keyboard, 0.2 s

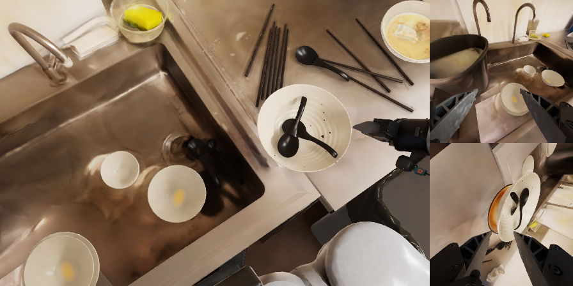R 320 854 318, -66 67 35, -71 -70 1, 39. L -438 784 -73, -13 60 79, 99 1 16, 78. Camera 1111, 0 95 32, 100 0 0

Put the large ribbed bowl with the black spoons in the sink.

R> a3 f8 w2 x1
